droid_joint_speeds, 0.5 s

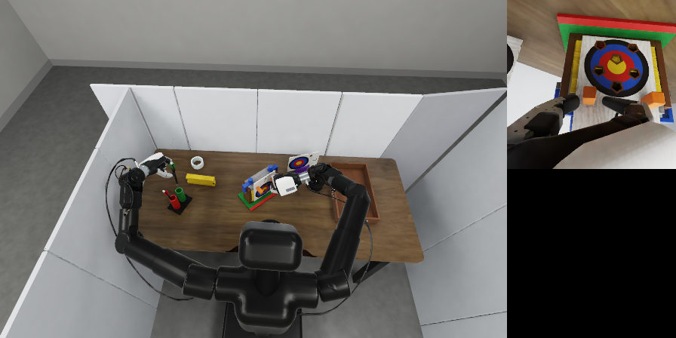R joints -82 -36 107 29 -81 0 -67, 504 -60 150, 61 46 -64, -64 76 -7, 28, tips -5 117 183, -5 164 178, -14 122 115, -33 124 111, -52 127 109. L joints -27 61 -6 20 -2 13 -54, 495 406 241, -2 -66 -75, 100 4 -6, 8, tips 9 130 175, 7 156 172, 17 124 115, 36 124 110, 55 128 108. Camera -186 30 1253, 57 1 -82, 1 -100 -1

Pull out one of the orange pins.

[0.01, 0.00, -0.02, 0.00, -0.01, -0.01, 0.00, 0.67, 0.000, 0.000, 0.000, 0.000, 0.000, 0.000, 0.000, 0.000, 0.000, 0.000, 0.000, 0.000, 0.000, 0.000, 0.000, 0.06, 0.00, -0.05, -0.01, -0.04, -0.01, 0.09, 1.00, 0.000, 0.000, 0.000, 0.000, 0.000, 0.000, 0.000, 0.000, 0.000, 0.000, 0.000, 0.000, 0.000, 0.000, 0.000]
